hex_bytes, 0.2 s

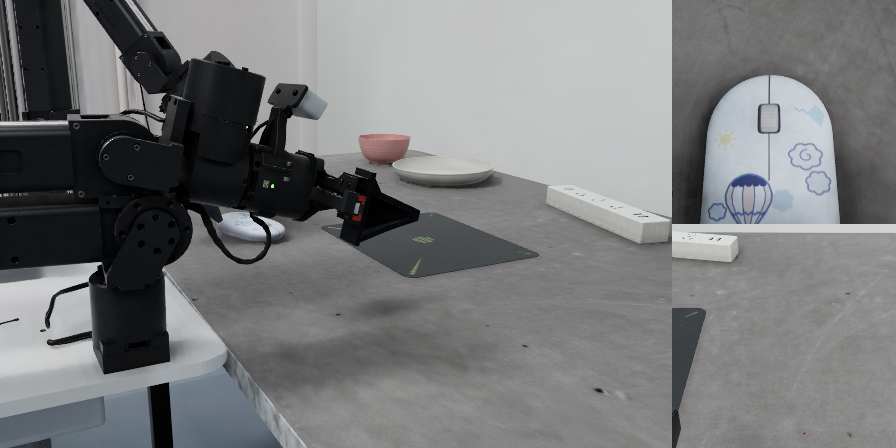R 45 156 628, 89 26 38, 41 -4 -91, 89. L -132 232 923, 50 78 -39, -61 0 -79, 89. Camera 273, 0 27 96, 100 0 0

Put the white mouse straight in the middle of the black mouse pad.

8008008008008008000007F17EC83A800800800000
